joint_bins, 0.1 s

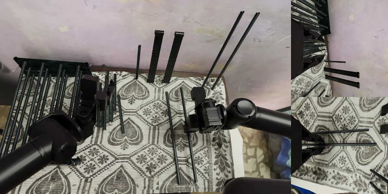R joints -72 -39 90 -112 -156 21 -81, 343 -72 51, 0 0 -100, 7 -100 0, 12. L joints 54 92 31 -130 87 2 32, 497 301 170, 87 -15 -47, -17 -99 1, 48. Camera 141 214 853, 40 -10 -91, 0 -99 12

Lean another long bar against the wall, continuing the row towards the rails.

125 123 125 119 136 124 127 0 128 128 128 128 128 128 128 132
